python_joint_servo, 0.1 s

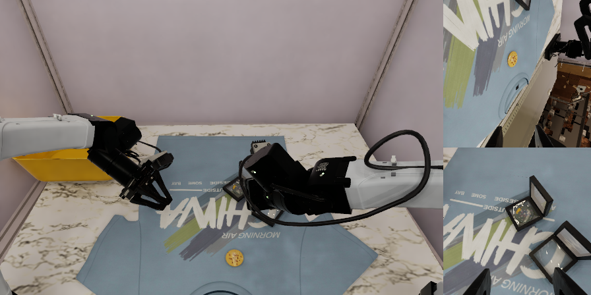R joints 61 91 63 -23 29 37, 273 -90 153, 70 23 -67, 25 -97 -7, 54. L joints -26 105 75 -58 57 -5, 248 131 140, -33 -76 -55, -17 -53 83, 30. Camera -156 3 642, 77 -1 -64, -1 -100 1
right.servo_j([1.065, 1.581, 1.096, -0.406, 0.513, 0.643])
right.gripper.move(0.054)
left.servo_j([-0.451, 1.839, 1.316, -1.016, 1.003, -0.085])
left.gripper.move(0.030)

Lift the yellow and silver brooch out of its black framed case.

right.servo_j([1.060, 1.771, 1.324, -0.620, 0.586, 0.858])
right.gripper.move(0.056)
left.servo_j([-0.407, 1.817, 1.380, -1.206, 1.065, 0.068])
left.gripper.move(0.031)
